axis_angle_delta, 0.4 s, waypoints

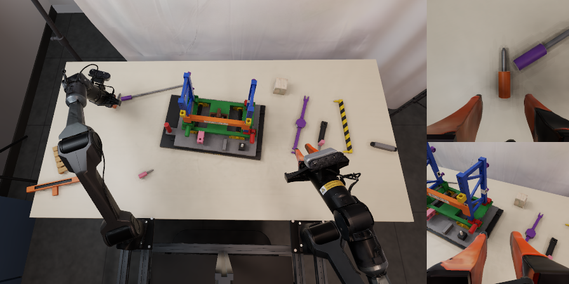R 218 -229 292, 83 23 -50, 29 -96 4, 28. L 500 458 56, 24 -4 -97, -30 -95 -3, 44. Camera 2 -3 980, 33 3 -94, 2 -100 -3

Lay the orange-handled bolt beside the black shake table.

right position: 0.0 0.0 -0.1; rotation: -0.66 0.72 0.20 0.2
left position: 0.7 -0.7 -3.2; rotation: 0.94 0.35 -0.05 1.0; gripper: 4.5
